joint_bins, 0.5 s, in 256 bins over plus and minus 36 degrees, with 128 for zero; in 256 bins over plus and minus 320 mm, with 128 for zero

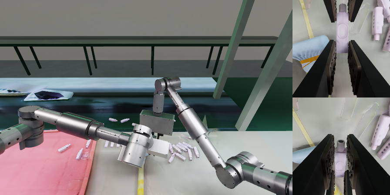R joints 157 -116 -75 -58 4 120 45, 520 -40 57, -16 3 -99, -25 -97 1, 13. L joints 14 93 -18 -96 -45 86 -91, 468 -25 58, 41 -13 -90, -29 -96 0, 13. Torso joints 85. Base. Camera 78 1 615, 83 0 -55, 1 -100 0

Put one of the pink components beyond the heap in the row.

128 128 128 128 128 128 128 88 128 129 128 129 129 129 128 35 128 128 128 128
